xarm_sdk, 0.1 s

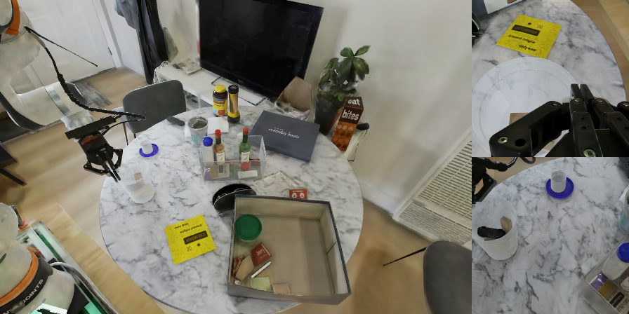R 304 149 146, -15 -81 -57, -99 17 2, 5. Camera 135 -456 736, 58 41 -70, 59 -81 1
arm.set_servo_cartesian([304.0, 149.1, 146.1, 178.5, -55.4, -98.4])
arm.set_gripper_position(52)

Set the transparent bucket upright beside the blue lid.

arm.set_servo_cartesian([306.0, 141.0, 171.0, 167.9, -56.6, -77.9])
arm.set_gripper_position(1)
